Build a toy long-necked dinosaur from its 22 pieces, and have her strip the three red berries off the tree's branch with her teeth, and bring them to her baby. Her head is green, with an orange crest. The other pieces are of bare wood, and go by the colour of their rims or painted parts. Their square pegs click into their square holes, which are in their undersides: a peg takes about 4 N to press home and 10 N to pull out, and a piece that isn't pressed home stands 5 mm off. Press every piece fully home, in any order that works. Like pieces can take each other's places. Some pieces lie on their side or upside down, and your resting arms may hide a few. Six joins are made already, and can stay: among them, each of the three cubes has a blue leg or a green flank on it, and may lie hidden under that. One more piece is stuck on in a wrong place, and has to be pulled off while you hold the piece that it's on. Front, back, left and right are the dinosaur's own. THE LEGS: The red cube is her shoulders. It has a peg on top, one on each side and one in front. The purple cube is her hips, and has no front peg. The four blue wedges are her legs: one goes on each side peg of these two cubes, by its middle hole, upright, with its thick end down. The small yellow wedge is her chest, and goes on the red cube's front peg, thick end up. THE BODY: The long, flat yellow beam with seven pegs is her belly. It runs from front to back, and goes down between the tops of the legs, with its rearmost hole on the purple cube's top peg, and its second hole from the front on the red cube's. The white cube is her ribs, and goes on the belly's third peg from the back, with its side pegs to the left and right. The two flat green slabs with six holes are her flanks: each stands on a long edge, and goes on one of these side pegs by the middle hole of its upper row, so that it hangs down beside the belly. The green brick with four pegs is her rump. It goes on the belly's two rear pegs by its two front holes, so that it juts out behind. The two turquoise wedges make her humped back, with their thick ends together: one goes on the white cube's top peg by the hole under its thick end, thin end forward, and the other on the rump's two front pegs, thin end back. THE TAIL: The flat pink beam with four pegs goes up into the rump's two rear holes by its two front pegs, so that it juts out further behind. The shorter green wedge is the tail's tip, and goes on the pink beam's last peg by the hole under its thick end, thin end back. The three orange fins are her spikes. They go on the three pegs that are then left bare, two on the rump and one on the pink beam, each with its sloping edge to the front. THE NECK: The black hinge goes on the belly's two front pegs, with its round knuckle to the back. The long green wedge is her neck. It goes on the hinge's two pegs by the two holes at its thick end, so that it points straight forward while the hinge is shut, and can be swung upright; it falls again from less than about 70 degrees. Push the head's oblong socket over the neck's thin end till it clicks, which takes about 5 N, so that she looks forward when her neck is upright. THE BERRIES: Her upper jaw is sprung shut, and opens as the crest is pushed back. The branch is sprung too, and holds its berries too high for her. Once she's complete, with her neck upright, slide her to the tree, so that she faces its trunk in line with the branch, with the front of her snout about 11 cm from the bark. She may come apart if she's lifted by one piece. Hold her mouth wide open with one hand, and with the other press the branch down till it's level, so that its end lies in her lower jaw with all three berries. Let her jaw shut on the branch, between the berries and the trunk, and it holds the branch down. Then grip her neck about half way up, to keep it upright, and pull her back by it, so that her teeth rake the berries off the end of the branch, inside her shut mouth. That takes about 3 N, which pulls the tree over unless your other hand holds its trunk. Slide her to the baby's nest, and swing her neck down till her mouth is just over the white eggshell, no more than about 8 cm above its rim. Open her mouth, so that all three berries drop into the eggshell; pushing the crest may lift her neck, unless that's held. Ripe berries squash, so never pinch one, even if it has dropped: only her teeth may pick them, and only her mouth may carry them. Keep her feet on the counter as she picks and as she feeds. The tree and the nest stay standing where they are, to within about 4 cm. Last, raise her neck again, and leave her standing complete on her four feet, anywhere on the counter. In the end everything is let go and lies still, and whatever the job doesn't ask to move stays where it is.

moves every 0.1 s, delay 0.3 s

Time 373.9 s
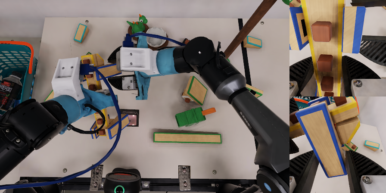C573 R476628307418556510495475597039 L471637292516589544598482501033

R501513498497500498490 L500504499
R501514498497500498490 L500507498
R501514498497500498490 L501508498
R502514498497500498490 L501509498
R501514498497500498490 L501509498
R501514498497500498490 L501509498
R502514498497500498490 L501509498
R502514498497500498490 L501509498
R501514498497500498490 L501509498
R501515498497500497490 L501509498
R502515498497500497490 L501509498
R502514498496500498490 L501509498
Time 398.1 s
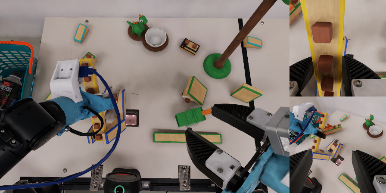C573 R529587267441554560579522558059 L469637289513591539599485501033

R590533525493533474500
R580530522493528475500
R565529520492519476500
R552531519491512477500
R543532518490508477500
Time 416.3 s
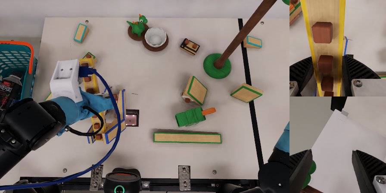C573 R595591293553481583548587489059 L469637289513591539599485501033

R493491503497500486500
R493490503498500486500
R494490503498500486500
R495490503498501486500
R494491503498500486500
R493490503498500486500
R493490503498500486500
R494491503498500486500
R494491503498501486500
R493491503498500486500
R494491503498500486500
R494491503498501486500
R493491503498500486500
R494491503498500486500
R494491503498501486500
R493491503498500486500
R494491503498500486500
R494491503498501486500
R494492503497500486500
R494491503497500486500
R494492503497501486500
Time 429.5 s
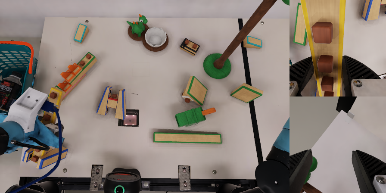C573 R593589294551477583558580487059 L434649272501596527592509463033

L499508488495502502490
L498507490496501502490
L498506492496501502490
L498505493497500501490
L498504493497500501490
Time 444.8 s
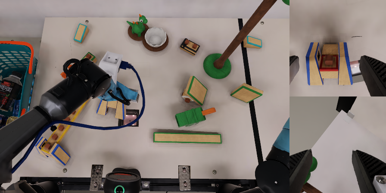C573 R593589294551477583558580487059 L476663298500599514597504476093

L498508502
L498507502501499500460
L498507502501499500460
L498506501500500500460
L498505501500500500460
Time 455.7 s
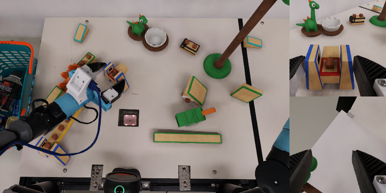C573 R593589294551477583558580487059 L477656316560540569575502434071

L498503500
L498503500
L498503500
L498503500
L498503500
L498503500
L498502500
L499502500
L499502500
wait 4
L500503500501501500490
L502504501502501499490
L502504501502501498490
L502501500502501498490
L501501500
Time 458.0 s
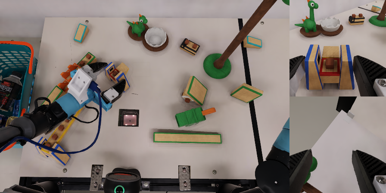C573 R593589294551477583558580487059 L477658317561539569575502433071

L500501498
L500501498
L500501498
hold
hold
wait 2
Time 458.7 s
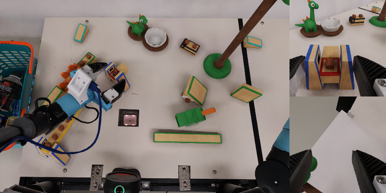C573 R593589294551477583558580487059 L477658317561538570575502434071

L500501500500500500523
L500501500500500500523
L500501500500500500519
hold
hold
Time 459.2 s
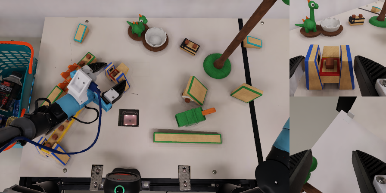C573 R593589294551477583558580487060 L477658317561538569575502433090

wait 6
R488500501499495495494 L492496491
R476501501498491491494 L484492483
R465504502497487487500 L474483483503498502500
R458505502497484485500 L469474489506495503500
R468503500498488489500 L476478494506496503500
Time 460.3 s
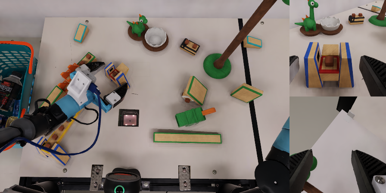C573 R589590295545476586563576488055 L474658314560539570575502434093

R470504499498489489500 L474480501506493505464
R469505499498488489500 L471479505506490507464
R470506499498489489500 L471480506506489508478
R468509499498488488500 L467479507506487509500
R466511498497487488500 L463478507505485510500
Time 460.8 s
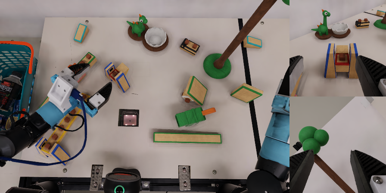C573 R577593295527474593575566496054 L464648313553534577580511441062

R469510498498488489500 L466480505503486509500
R467513498497487488500 L464481503500485509500
R464516498496486488500 L461479501499483509500
R470514498497488490500 L468481501499486508500
R469516497497488490500 L472485497495487507500
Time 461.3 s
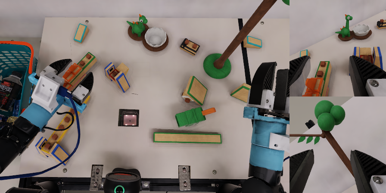C573 R565598295508476597585553506054 L451641315534535587587524456058

R466519497496487489500 L473488492492487507500
R471516498496489491500 L477490492492488505500
R469520499495488491500 L480495488490489505500
R467524500494487490500 L483498485487490505500
R469523499495488491500 L485499485488492504500
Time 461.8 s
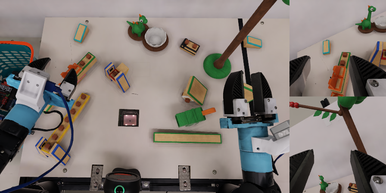C573 R552605294487481597590540519054 L439636314514543589591531471058

R468525500495488490500 L489502483486494502500
R467526500494488490500 L493506481485495501500
R470524500495489491500 L496506482486496501500
R469524500495489491500 L498507481485497501500
R468527500494488490500 L499508480484497500500
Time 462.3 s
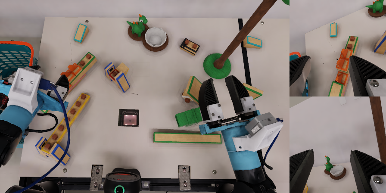C573 R539616295468494595591527532054 L434639306502562579592530475058

R470523500495489491500 L500508481485498500500
R469522501495489491500 L502510480484499500500
R467523503495489491500 L503513480483500500500
R469521503495489492500 L503514481484500500500
R468521503495489492500 L504515480483500500500
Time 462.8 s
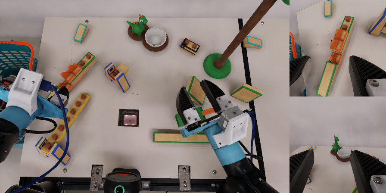C573 R528628295455508589589517543054 L433642299500575566593525472058

R466522504495489492500 L505515480483501500500
R467523504495490492500 L506514480483501500500
R467524505495490492500 L506515480483501500500
R467524505494489491500 L507516479483502500500
R467524505495489491500 L507515479484502500500
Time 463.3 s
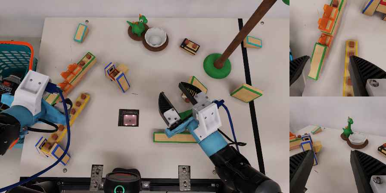C573 R515640296444524580583509555054 L435649291500588547593517468058

R466524505494490491500 L507515479483502500500
R466525506494490491500 L507515480483502500500
R468523507494491491500 L506514481484502500500
R477515505496493494500 L505509485489502500500
R480511505497495496500 L502503491494502500500
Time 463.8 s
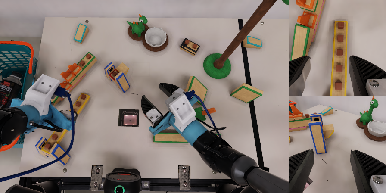C573 R501653299438541567574502567054 L438657282502597524593507463058

R482509506498496498500 L501499495497501500500
R482508507499497499500 L500499497
R484506506499498499500 L500499497
R486504505499498499500 L499498497
R489502504 L499498497
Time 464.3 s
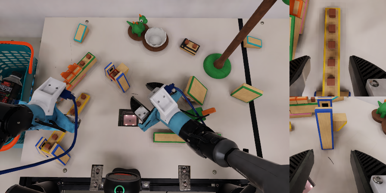C573 R495659301437548561569500572054 L439659279503598519592504462058

R490501504499499500500 L499498497
R490501504 L499498497
R490501504499499500500 L499498497
R490501503 L499499498
R493499502
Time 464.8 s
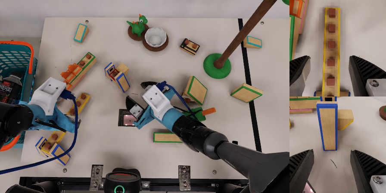C573 R491662302437551558567499574054 L439659279503598518592504461058

R494497502
R496495502
R496495502
R496495501
R496495501
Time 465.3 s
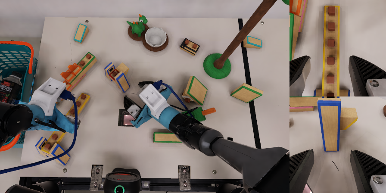C573 R490663303437552557567499575054 L439658279503599517592504461058

R496495501
R497495501
R497495501
R497495501
R497495502
R497495501
R497495501
R490499506501499501500 L501509501
R486503510 L502516502
R484504512 L502520504
R485503510 L503519504500501500500
R488500508 L503513503
R490499507 L503511503
R491499507 L502511502
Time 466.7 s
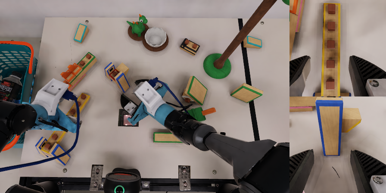C573 R486666306436552556566499575054 L439663279502599515592504461058

R492499507 L502511502
R492499507 L502511502
R492499507 L502511502
R492498507 L502510502
R494497505 L502507501
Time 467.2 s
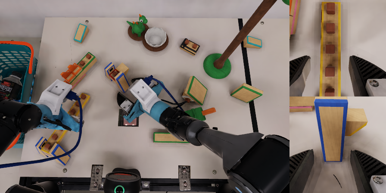C573 R483668308436553556566499576054 L439667280502599515592504461058

R495495504 L502505501
R496495503 L502503500
R497494503 L502503500
R497494503501500502460 L502503500501500499460
R497494503501500502460 L502503500501500499460
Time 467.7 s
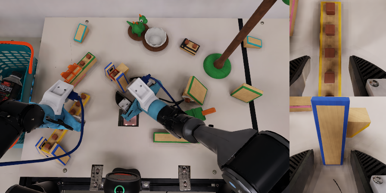C573 R482669309436553556566499576054 L440669281502599515592504461058

R497494503501500502460 L501503499501500499460
R497494502501500502470 L501502500501500500470
R497494502501500502470 L501503500501500500470
R497495502501500502470 L501502500501500500470
R497494502 L501502500
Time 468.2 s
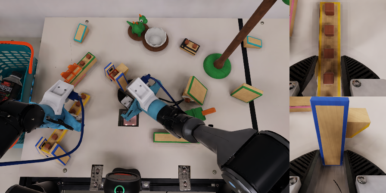C573 R482669309436553556565499576031 L440669280503599515592504461031

R497494502 L501503500
R497494502 L501503500
R497494502 L501502500
R497495502 L501502500
R497495502 L500502500
R497495502 L501502500
R497495502 L501502500
R498495502 L500503500
R498495502 L501502500
R498495502 L501502500
R498495502 L501502500
R498495502 L501502500
R498495502 L500503500
R498497502 L500502500
R499499501500500500490 L500502500
R500500500 L500502500
L500502500
L500502500
L500502500
L500502500
L500502500
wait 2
L500502500
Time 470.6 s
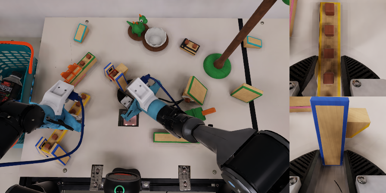C573 R481669309436553555565500576031 L440669280503599516592504460031

hold
L500502500
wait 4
L500491500
L500481499
L505466504503502499490
L510452510506503499490
L516443516509506499490
L519439519510507499490
L521440522510508500490
L523442523510508500490
L528450527509510501490
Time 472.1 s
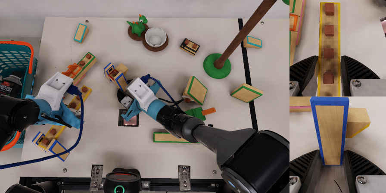C573 R481669309436553555565500576031 L446653285506597523589505455031

L532459531508511502490
L532478532505512503490
L528492529503511504490
L523500524501510505490
L516499517501507504490
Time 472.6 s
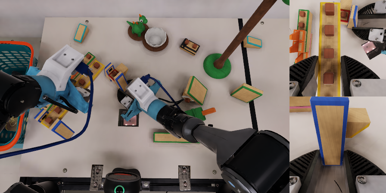C573 R481669309436553555565500576031 L458636298510593535582512444031

L511501514501505502490
L508503511501504502490
L507504510501503502490
L507503510502503501490
L506500510503503500490
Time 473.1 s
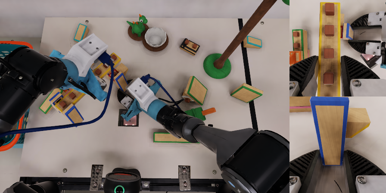C573 R481669309436553555565500576031 L465640304508595531576515436031

L505498510503502500490
L504499508
L504499507501502501490
L504499507
L503497506
